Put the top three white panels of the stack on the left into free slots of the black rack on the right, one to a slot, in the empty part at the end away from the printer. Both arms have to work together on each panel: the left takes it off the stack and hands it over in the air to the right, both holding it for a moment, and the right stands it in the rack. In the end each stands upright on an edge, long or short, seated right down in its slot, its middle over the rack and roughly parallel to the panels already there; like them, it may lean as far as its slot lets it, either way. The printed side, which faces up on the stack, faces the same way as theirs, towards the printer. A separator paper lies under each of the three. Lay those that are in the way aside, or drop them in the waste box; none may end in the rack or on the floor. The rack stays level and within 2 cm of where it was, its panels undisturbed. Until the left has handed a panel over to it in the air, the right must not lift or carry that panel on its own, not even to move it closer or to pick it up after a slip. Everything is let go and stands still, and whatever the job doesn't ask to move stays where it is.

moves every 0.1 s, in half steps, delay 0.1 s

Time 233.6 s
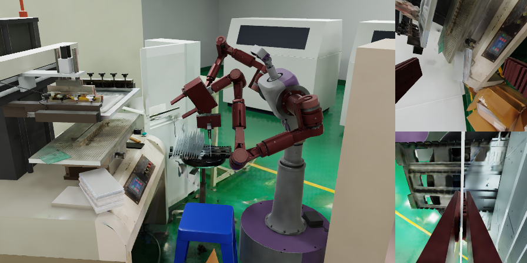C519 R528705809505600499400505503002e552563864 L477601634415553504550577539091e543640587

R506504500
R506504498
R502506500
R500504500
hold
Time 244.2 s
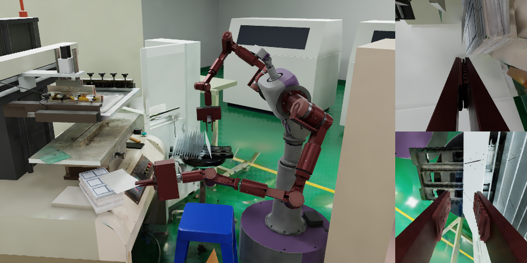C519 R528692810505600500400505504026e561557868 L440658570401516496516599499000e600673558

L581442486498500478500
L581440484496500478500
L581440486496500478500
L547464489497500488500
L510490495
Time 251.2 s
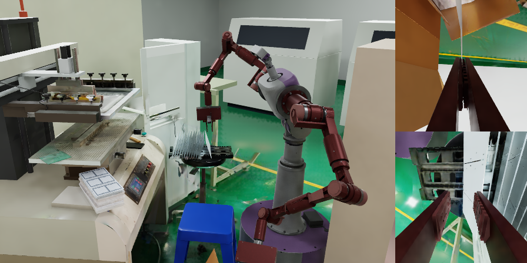C519 R528692810505600500400505504026e561557868 L550756526475568432592494460000e632653536

hold
L500498500500500500540
L500498502500500500540
L498454496512492507540
L495408492521486512540
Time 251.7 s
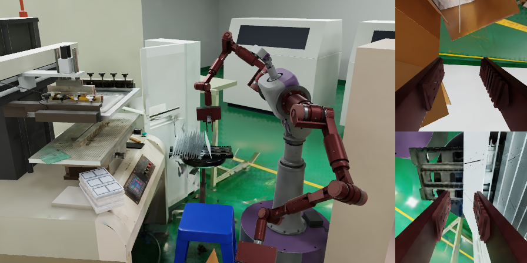C519 R528692810505600500400505504026e561557868 L550754528475571434592498462054e633648534

L493392487523484514537
L491392485523484514517
L491394489523484514500
L487392489521484514500
L478394496521488514500
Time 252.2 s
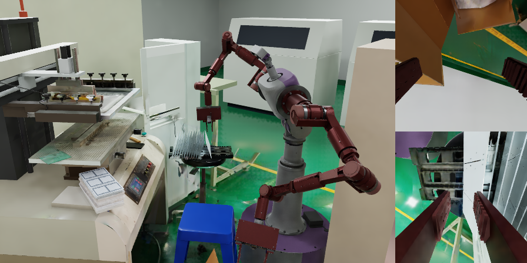C519 R528692810505600500400505504026e561557868 L547724524474580447596517478091e639626525

L468398504521490516500
L457404513519490515500
L448410522517494515500
L438418532517498517500
L431426537515498517500
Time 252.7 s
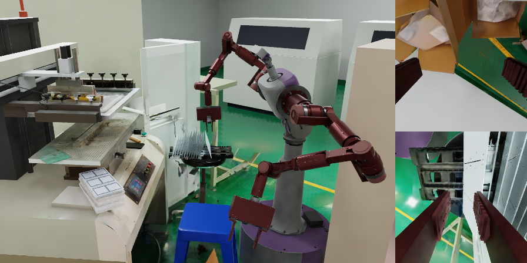C519 R528692810505600500400505504026e561557868 L535699529465585460594534490091e640613523

L427430543513500515500e486574505
L425432545513500515500e475584508
L425434545515500517500
L422432547513502517500
L425432545513502517500
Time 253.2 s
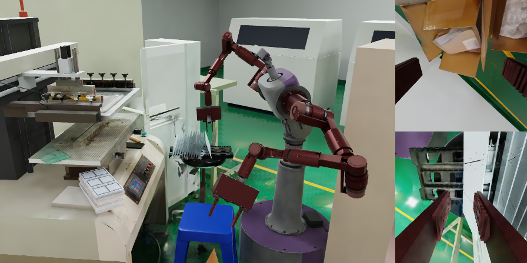C519 R528692810505600500400505504026e561557868 L515681541453583471588548495091e633628525

L424432547515502517500
L425430545513500517500e428558521
L424430547513500517500e422554523
L424432549513502515500
L424432547513502515500
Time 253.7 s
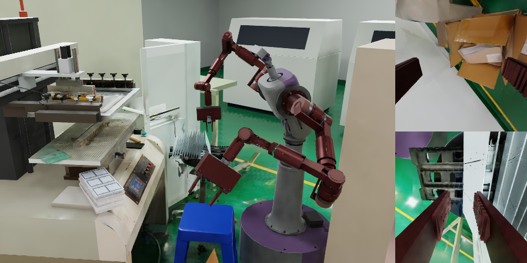C519 R528692810505600500400505504026e561557868 L495662552440578481579561502091e615641529

L425430545513502517500
L425430545513502517500
L426432547513500517500
L427432545513500515500
L458460527507502509500
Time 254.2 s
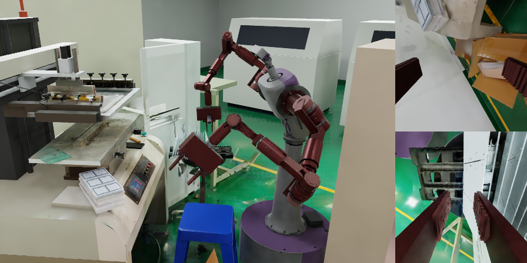C519 R528692810505600500400505504026e561557868 L475645564429570491570571509091e597645535

L491488507
hold
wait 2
L488504501e494502504
L460516505502500502500e477510514
L423530511506502504500e460518529
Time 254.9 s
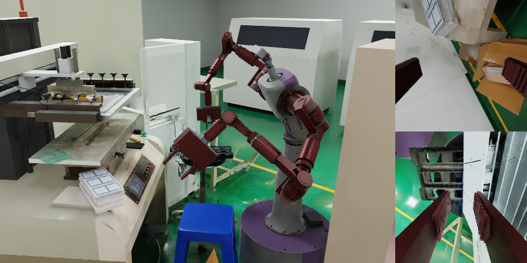C519 R528692810505600500400505504026e561557868 L470645565428569492568572510091e589646539

L392548518508502505500e443522542
L374562525506502504500e432524555
L367570535502504504500e425522565
L368578547500506504500e423520573
L378580551498506504500e428516575
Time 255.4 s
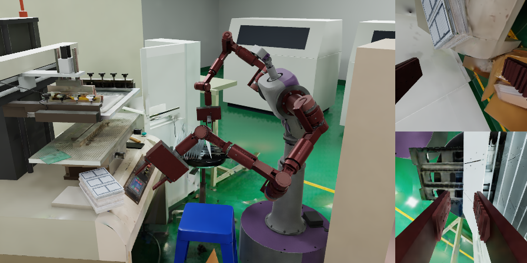C519 R528692810505600500400505504026e561557868 L437661572425566497565575511091e574651552

L394574551496506502500e437512572
L416560550494506502500e447506564
L439544542494506504500e462504549
L464524529496504502500e478502530
L489508513e491500513
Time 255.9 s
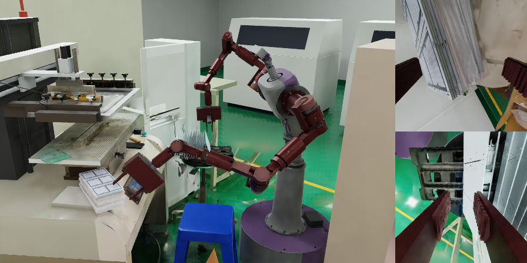C519 R528692810505600500400505504026e561557868 L416676584423564497564577504091e562654567

hold
hold
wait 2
L500512500
L500524500
L498526502500500502500
